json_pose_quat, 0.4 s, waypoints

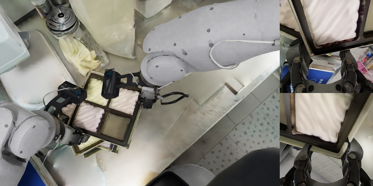R 365 -130 199, 3 22 -98, 73 -67 -13, 59. L 408 77 198, -5 -22 -97, -90 -41 14, 58. Camera 225 -2 881, 22 -18 -96, -64 -77 0
{"right": {"position": [0.365, -0.130, 0.199], "rotation": [0.097, -0.913, -0.393, -0.056], "gripper": 0.059}, "left": {"position": [0.408, 0.077, 0.198], "rotation": [0.108, 0.838, -0.533, 0.037], "gripper": 0.058}}

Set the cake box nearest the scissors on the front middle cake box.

{"right": {"position": [0.394, -0.082, 0.187], "rotation": [0.100, -0.905, -0.409, -0.059], "gripper": 0.057}, "left": {"position": [0.426, 0.121, 0.188], "rotation": [0.109, 0.847, -0.519, 0.045], "gripper": 0.056}}
